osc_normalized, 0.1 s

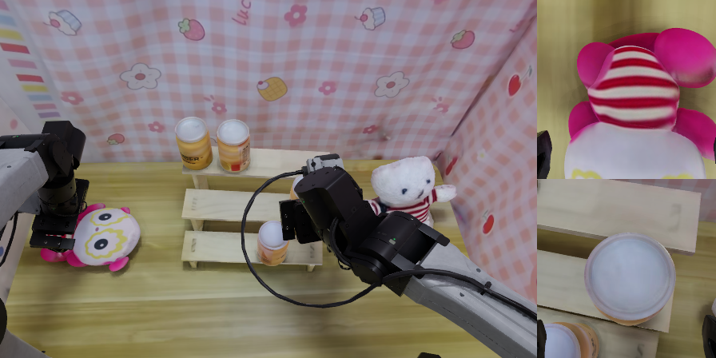R 294 -111 212, 69 12 -71, 17 -98 0, 94. L 305 374 105, -3 32 -95, 100 5 -2, 98. Camera 1 -1 758, 54 -5 -84, -3 -100 4

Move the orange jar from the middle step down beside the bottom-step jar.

[0.047, 0.008, -0.048, 0.000, 0.000, 0.000, -0.91, 0.000, 0.000, 0.000, 0.000, 0.000, 0.000, -1.00]
